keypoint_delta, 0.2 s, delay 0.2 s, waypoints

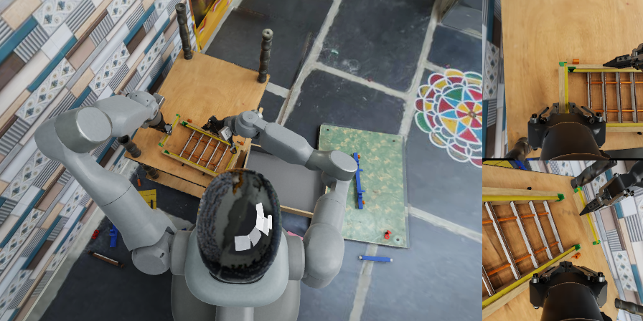R -151 1128 592, -65 69 31, -46 -69 55, 0. L -293 1106 552, 6 99 16, 91 1 -41, 20. Camera 1533, 2 93 36, 100 -2 0

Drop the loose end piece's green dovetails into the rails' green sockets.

R500500500 L517499494477500501513500485
